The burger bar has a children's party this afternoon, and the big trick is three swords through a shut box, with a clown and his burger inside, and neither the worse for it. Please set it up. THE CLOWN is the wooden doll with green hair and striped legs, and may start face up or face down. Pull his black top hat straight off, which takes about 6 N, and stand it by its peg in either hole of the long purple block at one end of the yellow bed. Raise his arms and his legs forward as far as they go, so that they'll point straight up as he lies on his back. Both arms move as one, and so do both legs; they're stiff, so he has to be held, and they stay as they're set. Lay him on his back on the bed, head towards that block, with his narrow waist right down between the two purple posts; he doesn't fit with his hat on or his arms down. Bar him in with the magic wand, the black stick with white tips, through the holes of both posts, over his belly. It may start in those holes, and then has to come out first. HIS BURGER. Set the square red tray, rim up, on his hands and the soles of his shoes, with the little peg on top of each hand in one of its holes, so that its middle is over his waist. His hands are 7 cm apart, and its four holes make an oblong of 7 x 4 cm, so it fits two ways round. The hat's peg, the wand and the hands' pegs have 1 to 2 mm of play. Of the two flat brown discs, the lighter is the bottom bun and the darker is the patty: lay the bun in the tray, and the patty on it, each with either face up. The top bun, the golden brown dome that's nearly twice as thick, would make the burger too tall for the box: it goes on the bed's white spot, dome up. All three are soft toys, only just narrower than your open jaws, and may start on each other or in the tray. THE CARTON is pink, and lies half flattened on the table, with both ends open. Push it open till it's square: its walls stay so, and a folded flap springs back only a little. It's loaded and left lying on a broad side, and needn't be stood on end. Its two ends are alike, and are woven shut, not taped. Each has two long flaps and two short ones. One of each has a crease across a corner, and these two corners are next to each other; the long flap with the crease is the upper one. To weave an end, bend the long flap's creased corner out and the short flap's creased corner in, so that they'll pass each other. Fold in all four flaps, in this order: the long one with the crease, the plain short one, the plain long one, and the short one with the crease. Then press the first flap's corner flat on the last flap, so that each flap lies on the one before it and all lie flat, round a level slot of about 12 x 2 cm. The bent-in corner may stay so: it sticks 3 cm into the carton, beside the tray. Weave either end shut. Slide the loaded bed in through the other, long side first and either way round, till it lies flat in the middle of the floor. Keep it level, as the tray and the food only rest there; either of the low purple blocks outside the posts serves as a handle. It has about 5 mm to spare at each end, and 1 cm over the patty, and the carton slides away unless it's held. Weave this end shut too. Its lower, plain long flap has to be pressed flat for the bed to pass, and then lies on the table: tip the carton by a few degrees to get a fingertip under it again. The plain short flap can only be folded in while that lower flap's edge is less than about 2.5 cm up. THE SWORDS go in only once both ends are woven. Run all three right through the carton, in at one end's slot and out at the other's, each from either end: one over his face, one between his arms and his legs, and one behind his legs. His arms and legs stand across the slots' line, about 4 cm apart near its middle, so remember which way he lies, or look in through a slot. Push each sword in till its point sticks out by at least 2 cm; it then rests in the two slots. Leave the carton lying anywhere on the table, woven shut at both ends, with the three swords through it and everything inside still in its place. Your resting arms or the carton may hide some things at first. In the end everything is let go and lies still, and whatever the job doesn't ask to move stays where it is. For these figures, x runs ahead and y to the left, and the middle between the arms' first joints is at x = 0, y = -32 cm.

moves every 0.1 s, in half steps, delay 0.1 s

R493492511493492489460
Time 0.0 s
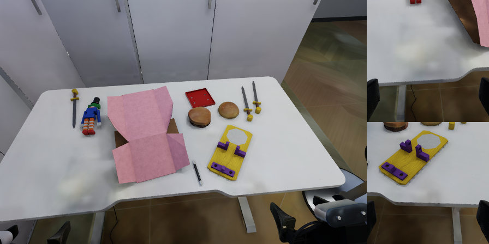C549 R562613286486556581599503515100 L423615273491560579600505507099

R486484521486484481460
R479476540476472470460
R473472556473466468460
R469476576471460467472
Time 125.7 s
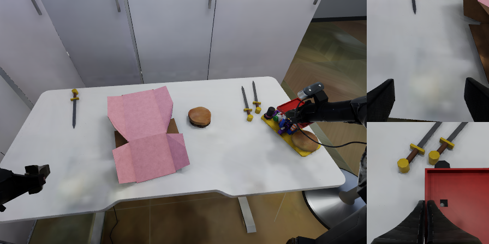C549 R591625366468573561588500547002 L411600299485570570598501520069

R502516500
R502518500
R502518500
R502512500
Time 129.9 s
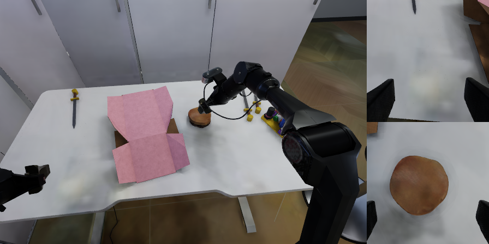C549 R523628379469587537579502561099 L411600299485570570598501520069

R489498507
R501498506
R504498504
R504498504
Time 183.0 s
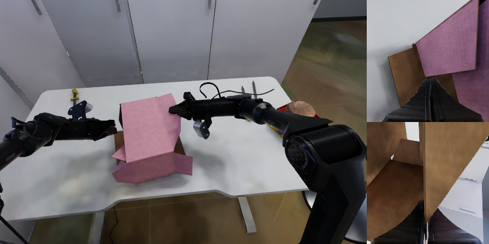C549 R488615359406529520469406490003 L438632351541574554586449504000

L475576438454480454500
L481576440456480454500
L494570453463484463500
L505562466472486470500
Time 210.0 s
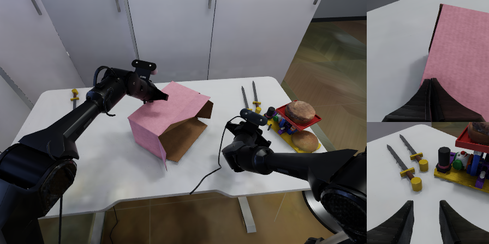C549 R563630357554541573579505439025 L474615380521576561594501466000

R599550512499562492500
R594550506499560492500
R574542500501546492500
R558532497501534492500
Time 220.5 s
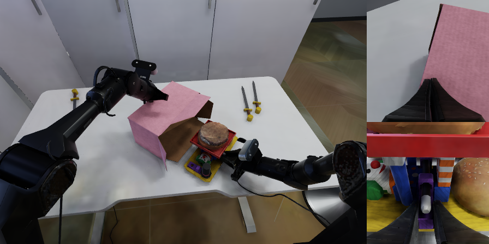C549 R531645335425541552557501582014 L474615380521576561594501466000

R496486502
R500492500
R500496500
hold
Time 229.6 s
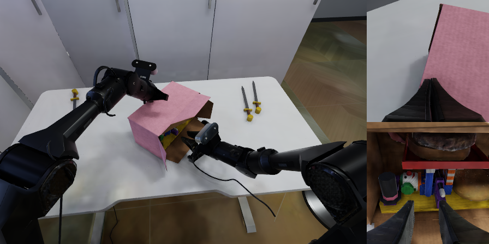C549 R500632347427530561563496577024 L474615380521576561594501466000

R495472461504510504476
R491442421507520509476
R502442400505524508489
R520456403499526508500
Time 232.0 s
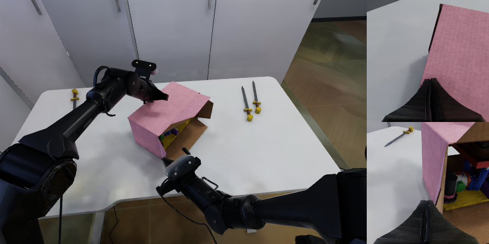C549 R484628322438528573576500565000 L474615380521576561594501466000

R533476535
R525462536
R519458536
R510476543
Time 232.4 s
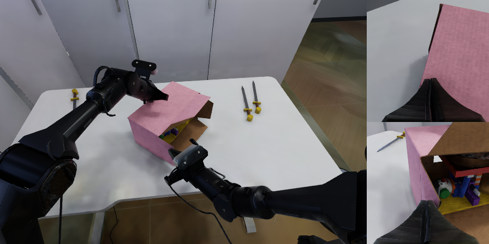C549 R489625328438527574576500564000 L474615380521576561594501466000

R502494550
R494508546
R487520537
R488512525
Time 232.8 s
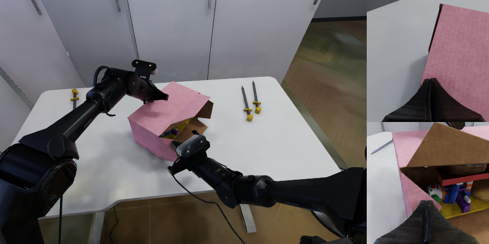C549 R490624334438528573576500565000 L474615380521576561594501466000

R493504515
R505478508
R514456505
R516428503
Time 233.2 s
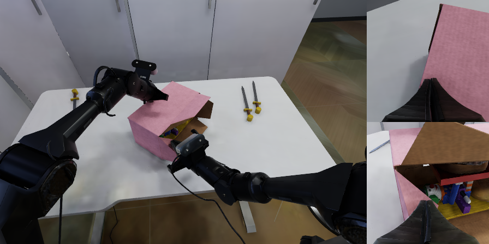C549 R491624335438527573576500564000 L474615380521576561594501466000

R514410501
R499420516504498500500
R488438529
R481456540
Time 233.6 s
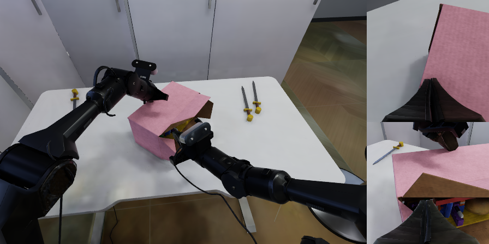C549 R491612337437526573576501565000 L474615380521576561594501466000

R474460544
R476474542
R481482537
R488488529
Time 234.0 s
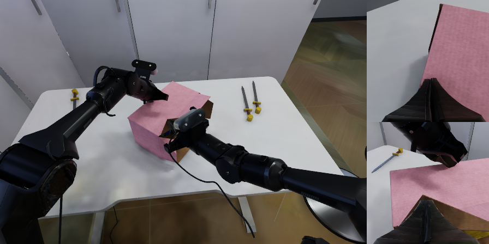C549 R488607341437526573576500565000 L474615380521576561594501466000

R492492521
R495496516
R497498514
R502492504
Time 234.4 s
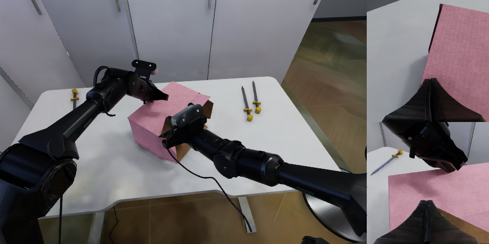C549 R487606343437526573576500565000 L474615380521576561594501466000

R504486494
R504488494
R504490498
R502496500
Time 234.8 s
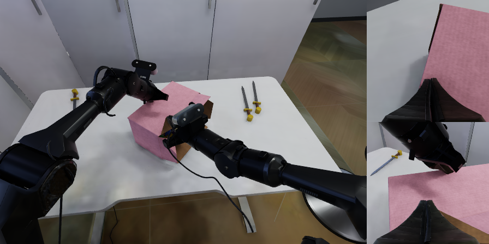C549 R488605343437526573576500565000 L474615380521576561594501466000

hold
hold
R495492486494488499500 L500502500
R488484471488474499500 L500504500
R519486486485480489500
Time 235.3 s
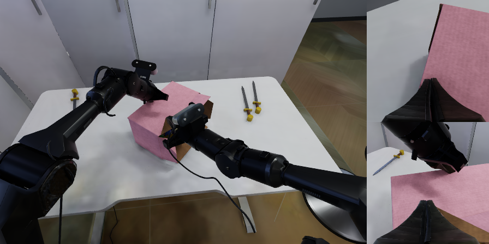C549 R487604341435527571574502568000 L474615380521576561594501466000

R528486500491490487500
R547492516493502483500
R546492520495506486500
R560484545503518486500
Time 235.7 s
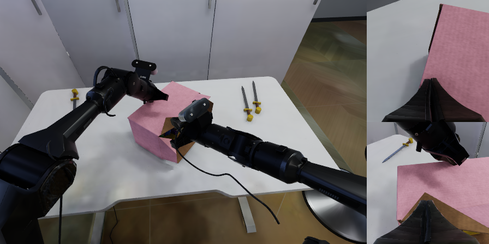C549 R492604340433536564569501572000 L474615380521576562594501466000

R570474568511526487500
R581474583513534485500
R587478588509538483500
R591486584506540478500
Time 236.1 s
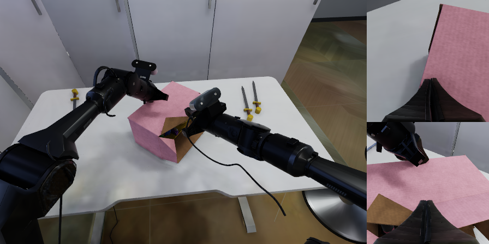C549 R504600350447538576579491560000 L474615380522576562594501466000

R596498580502542476500
R601518567490540471500
R604534555483538468500
R572550526468520471500
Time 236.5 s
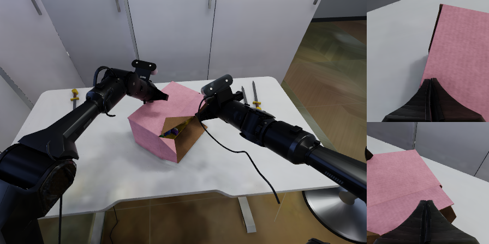C549 R518600360467544584588481544000 L474615380522576562594501466000

R536546507469506483500
R509552489461490487500
R474540476462472499500
R449530468463456507500
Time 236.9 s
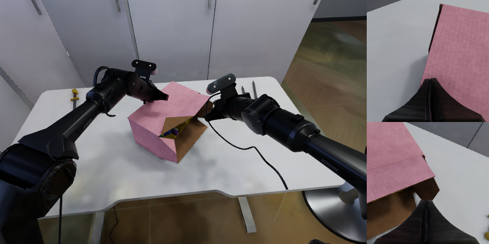C549 R524609359474564572586481548000 L474615380522576562594501466000

R421500465476444518500
R410476470490442527500
R423476508492448519500
R440486541491454509500
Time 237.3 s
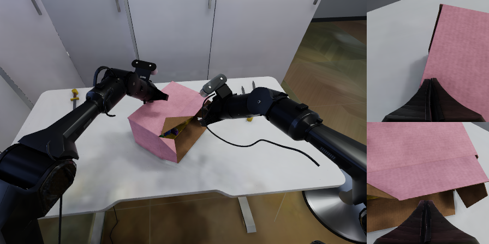C549 R512608354450567555570495571000 L474615380522576562594501466000

R471514554488470497500
R494538546487480493500
R506554525491492493500
R511562511494496496500
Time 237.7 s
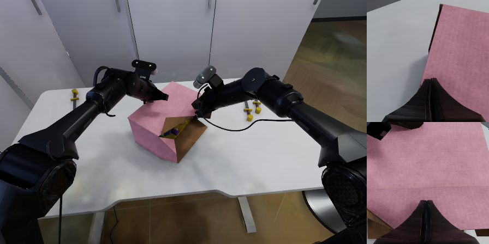C549 R507611361442570540556499583000 L474615380522576562594501466000

R505564506
R503570512
R499576514
R497578516
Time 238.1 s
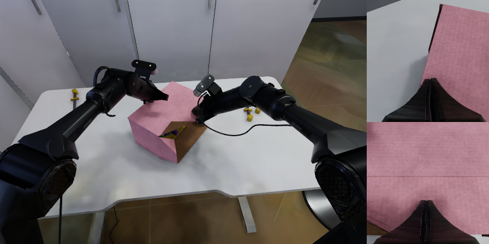C549 R507619361441570539555500583000 L474615380522576562594501466000

R486570519
R480562524
R474548524
R472536524
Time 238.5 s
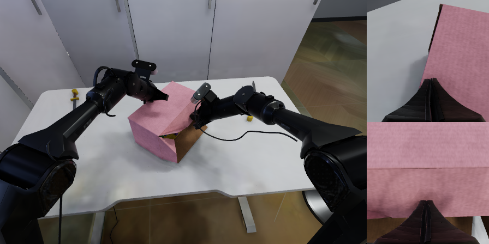C549 R506627363441571540556500583000 L474615380522576562594501466000

R478522518
R487512515
R512496497
R534482483
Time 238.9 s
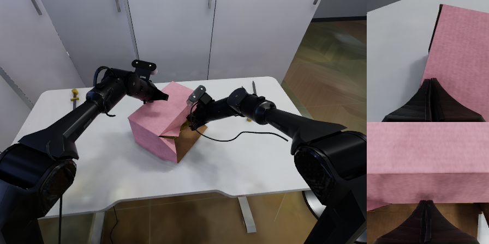C549 R503630365442571539556500583000 L474615380522576562594501466000

R558460479
R578440483
R587446513
R593462542
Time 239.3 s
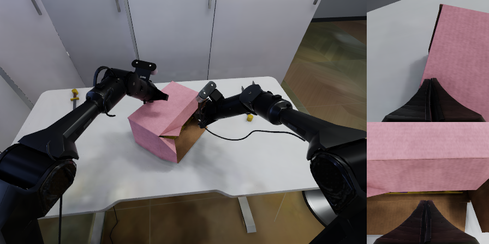C549 R511623363442570541557500582000 L474615380522576562594501466000

R593472566
R592482574
R560512575
R530538575
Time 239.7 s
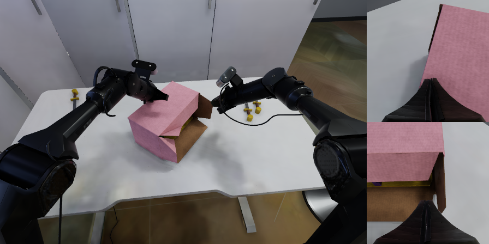C549 R527617374442570542558499582000 L474615380522576562594501466000

R494552552
R472554528
R462540493
R462526473
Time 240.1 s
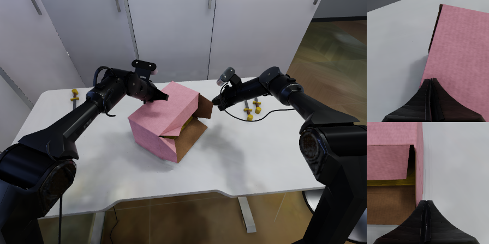C549 R525625379442571539556501583000 L474615380522576562594501466000

R457518466
R448506470
R441498483
R438496493
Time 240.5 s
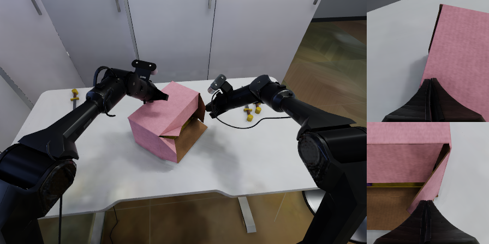C549 R518627374442571539556499583000 L474615380522576562594501466000

R446496501
R453496506
R469496509
R481500508
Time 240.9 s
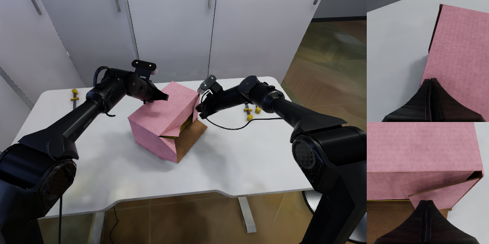C549 R510626374442571539556500583000 L474615380522576562594501466000

R500502502
R512502495
R512504495
R508500499
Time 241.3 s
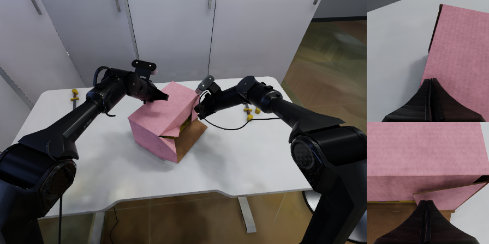C549 R510627372442572538555501583000 L474615380522576562594501466000

R506496504
R505496506
R505496506
R505496506
R505496506
R506498504
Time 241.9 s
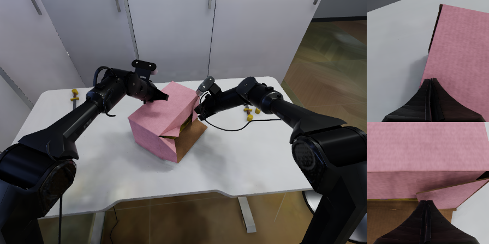C549 R511627373442572538556501583000 L474615380522576562594501466000

R502498504
hold
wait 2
R523510492499506494526 L500488500
R546522482497510490526 L500474500
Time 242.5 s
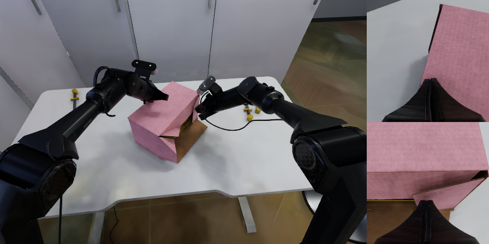C549 R511627373442571539556500583004 L474615380522576562594501466000

R574544484496526474517 L500462500
R591564490497538462500 L498448500
R598558502510544457500 L498438502
R596546508520544456500 L498428506508500497500
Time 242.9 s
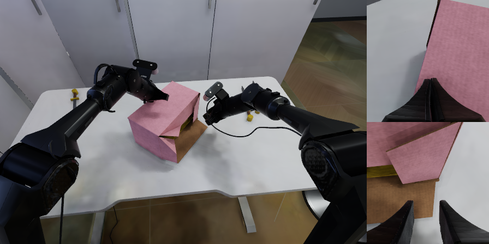C549 R525635371463580548570490570025 L474615378520580556594501465000

R552514504538528473500 L497430512512500495500
R510488501553512486500 L499432516516500495500
R456472480554490507500 L498432520519498494500
R428466468547480516500 L498430522521498494500
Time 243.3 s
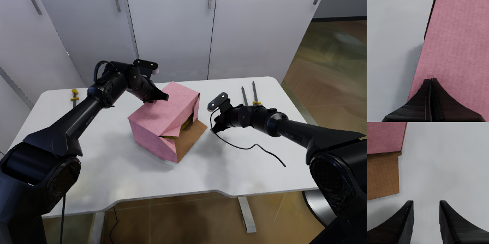C549 R531636370479570569576467556025 L474615377520582553594501465000

R430474468531476519500 L498430522521498494500
R422482451518468524500 L498432522521498494500
R413488434512464527500 L496440518519498494500
R407496414502460528500 L497454512514500495500
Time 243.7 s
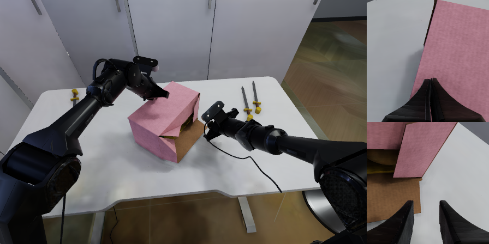C549 R520633363462556574572468561025 L475611378521580556593501464000

R408502406496458528500 L497466510510500497500
R416508397488458525500 L496482506506500499500
R423514391482456523500 L496494504
R433520386476458518500
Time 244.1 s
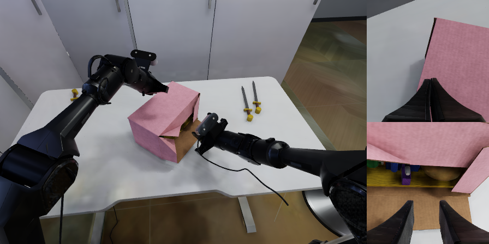C549 R508633351442551564564479574025 L475607379522577560593501465000

R440524380473458516500
R447524391473464512500 L500504498
R450522403473468508500 L502504498
R455520444482478504500 L502504498
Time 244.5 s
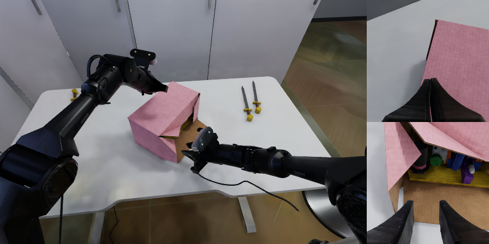C549 R499636334426552544548495587025 L475607379522576561593501464000

R458518478490488501500 L500504498
R460522501496494500500 L500504498
R461524513
R464528517
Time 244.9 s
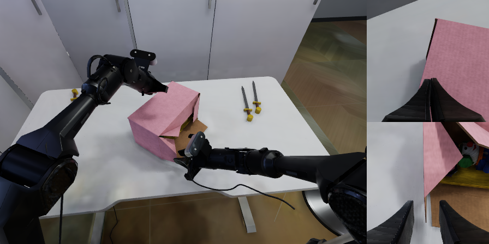C549 R493638329422552535542501591025 L475607379522577560593501464000

R466528517
R477522512
R487516507
R494512503
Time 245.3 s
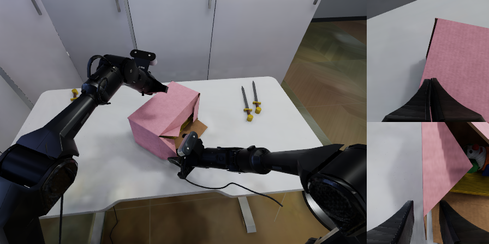C549 R488640332422552535542502591025 L475607379522577560593501464000

R496512502
R498510500
R500506500
hold
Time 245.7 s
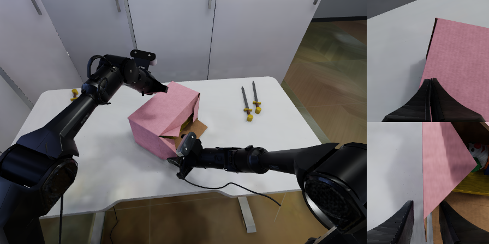C549 R488642332423553535542501591025 L475607379522577560593501464000

hold
R500500500500500500475
R500500500500500500475
R500500500500500500488
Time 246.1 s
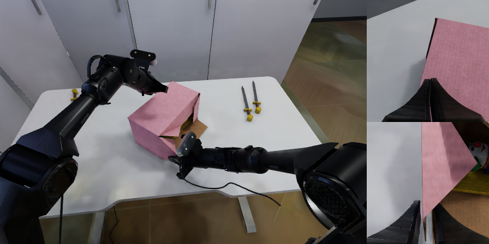C549 R488642332423553535542501591003 L475607379522577560593501464000

hold
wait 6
R502502500502500504498
R502502498505500508498
R502504496507498513498
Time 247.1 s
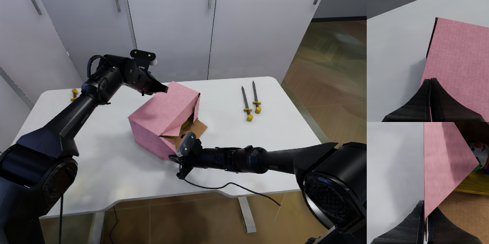C549 R488642332423553535542501591003 L475607379522577560593501464000

R505504492509498515498
R505504492509498515498
R507504493509498515498
R507506493509500515498
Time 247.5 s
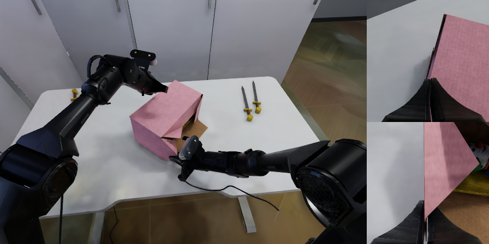C549 R488643332419545537541499591003 L475607379522577560593501464000

R505506492509500515498
R505504492507500511498
R502502494503498506498
R501498494498498500498
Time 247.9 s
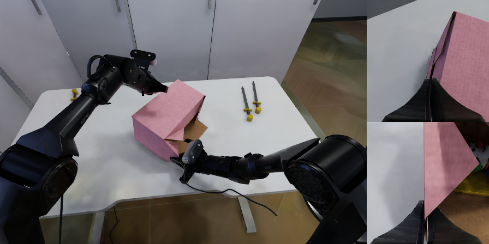C549 R489643331417539539542498591003 L475607379522577560593501464000

R498496496494498496498
R498496498493498491498
R498494500491500487498
R498494500489500487498
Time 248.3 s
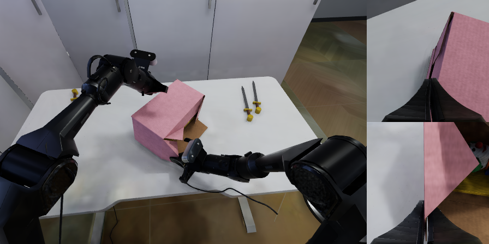C549 R488643331418543538541499591003 L475607379522577560593501464000

R498494500489500485498
R498496500489500485498
R498496500489500487498
R500498500493500491498
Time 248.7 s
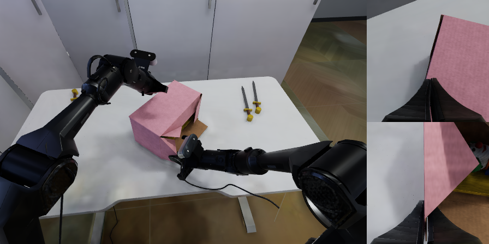C549 R487642332421551535541501591003 L475607379522577560593501464000

R502498498497500494498
hold
R502500498
R502500498
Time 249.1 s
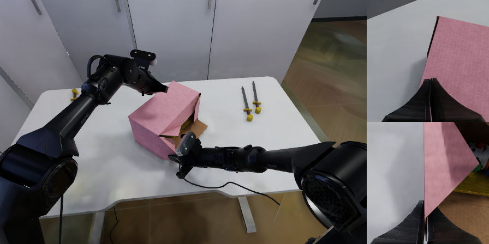C549 R487642332422553535541501591003 L475607379522577560593501464000

R502500496
R504500496
R502500498
hold
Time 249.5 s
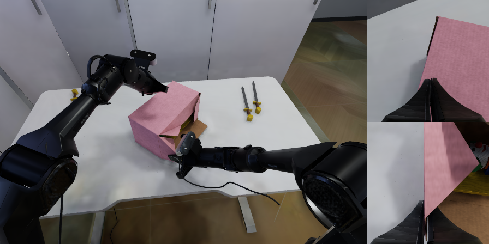C549 R487642332423553535542501591003 L475607379522577560593501464000

hold
R502500498500500500522
R502500498500500500522
R500500498500500502515
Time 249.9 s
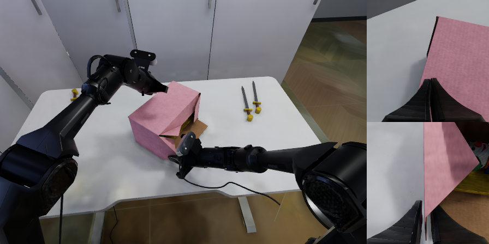C549 R488642332423554535542501591022 L475607379522577560593501464000

hold
hold
R498496500
R498496500
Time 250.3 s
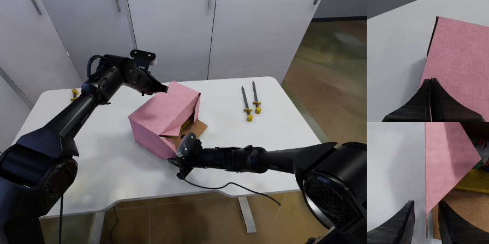C549 R488642332423554534542501591023 L475607379522577560593501464000

R496496500
R496496500
hold
hold
hold
